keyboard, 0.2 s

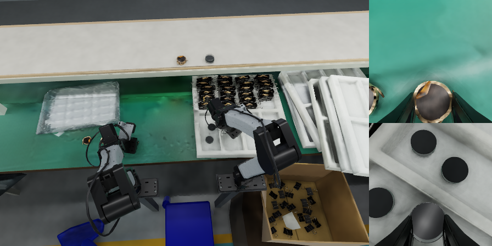R 239 852 441, 50 82 28, 56 -6 -82, 34. L -249 894 391, 16 83 54, 98 -7 -18, 41. Camera 918, 0 88 48, 100 0 0

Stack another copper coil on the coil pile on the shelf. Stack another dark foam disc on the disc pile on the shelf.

R> a13 r52 w21 q10 x4 L> d11 r52 w11 e1 x5
